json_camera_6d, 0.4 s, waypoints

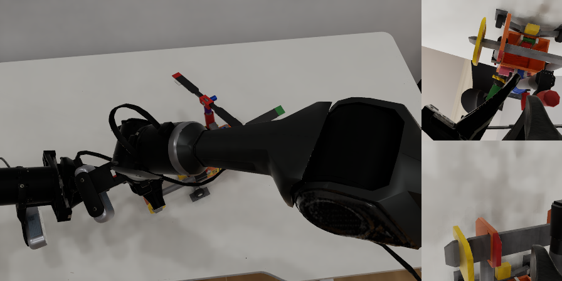R -124 56 665, -17 20 97, -44 -89 11, 22. L -192 69 645, 83 -2 56, -45 -62 65, 23. Camera 718, 0 -51 -86
{"right": {"position": [-0.124, 0.056, 0.665], "rotation": [-0.885, 0.401, -0.236, -0.435, -0.893, 0.113], "gripper": 0.022}, "left": {"position": [-0.192, 0.069, 0.645], "rotation": [-0.332, 0.785, 0.523, -0.446, -0.619, 0.646], "gripper": 0.023}}

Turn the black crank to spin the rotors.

{"right": {"position": [-0.125, 0.054, 0.680], "rotation": [-0.890, 0.389, -0.236, -0.423, -0.900, 0.110], "gripper": 0.022}, "left": {"position": [-0.181, 0.072, 0.655], "rotation": [-0.352, 0.783, 0.513, -0.449, -0.622, 0.642], "gripper": 0.023}}
